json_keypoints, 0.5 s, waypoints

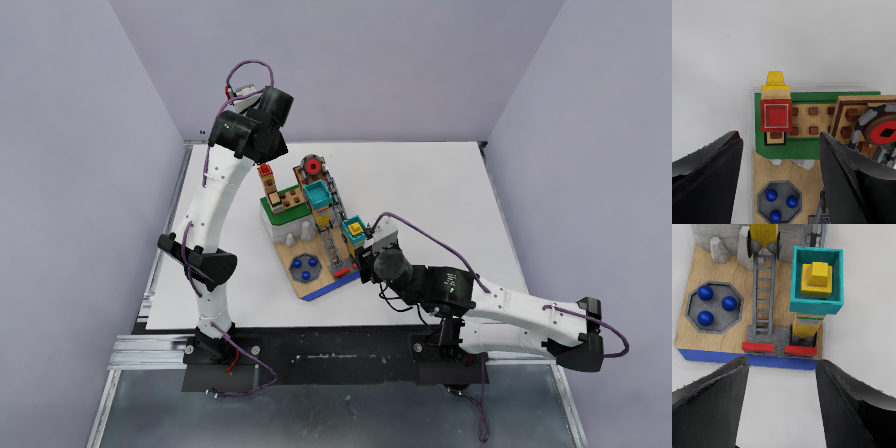R 173 -73 229, 79 44 -42, 49 -87 3, 45. L 395 183 337, 69 29 -66, 44 -90 7, 56. Camera -173 14 950, 51 -2 -86, -1 -100 1
{"right": {"points": [78.1, -125.3, 279.5, 157.3, -44.5, 227.7, 189.4, -101.5, 229.4]}, "left": {"points": [311.6, 148.3, 416.1, 411.2, 148.8, 339.2, 378.1, 216.7, 334.1]}}

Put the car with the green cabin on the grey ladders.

{"right": {"points": [116.3, -133.7, 130.7, 206.9, -53.1, 103.1, 235.7, -112.0, 103.8]}, "left": {"points": [311.7, 148.3, 416.2, 411.1, 149.1, 339.2, 378.2, 216.5, 334.1]}}
